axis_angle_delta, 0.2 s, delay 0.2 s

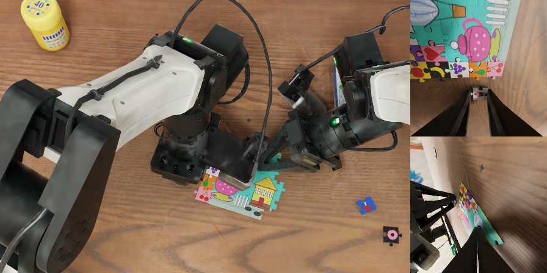R 330 -21 12, -20 80 -57, 11 -56 -82, 0. L 309 90 15, -13 8 -99, -96 23 14, 23. Camera 5 1 850, 39 7 -92, 6 -100 -5

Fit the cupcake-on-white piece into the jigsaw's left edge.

right position: -0.8 -1.3 -2.6; rotation: -0.98 0.21 -0.06 6.4
left position: 0.2 -1.4 0.5; rotation: -0.91 -0.18 -0.38 2.8; gripper: 1.7
